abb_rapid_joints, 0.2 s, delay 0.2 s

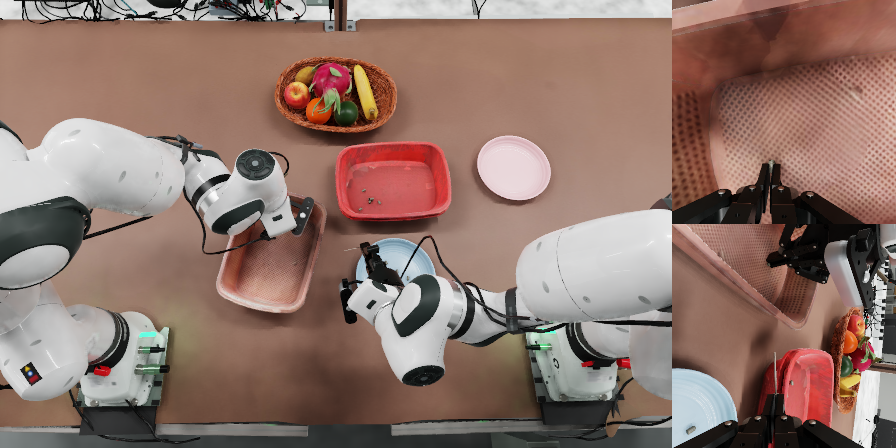R joints 72 8 14 -142 -86 127 53, 190 -46 136, 79 21 -58, 56 15 82, 4. L joints -53 16 2 -145 2 161 58, 287 170 19, 0 0 -100, -92 39 0, 5. Camera -89 23 1049, 35 0 -94, -1 -100 0
T_ROB_R: MoveAbsJ [72.0,8.5,14.0,-142.1,-86.1,127.2,52.8], vmax, fine, tool0;
T_ROB_R: g_MoveTo 4.2;
T_ROB_L: MoveAbsJ [-53.5,16.0,1.7,-145.0,1.7,161.5,58.2], vmax, fine, tool0;
T_ROB_L: g_MoveTo 5.3;

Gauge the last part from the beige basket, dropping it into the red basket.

T_ROB_R: g_MoveTo 0.0;
T_ROB_L: MoveAbsJ [-50.4,7.0,-0.6,-143.8,-4.9,149.2,58.1], vmax, fine, tool0;
T_ROB_L: g_MoveTo 0.0;
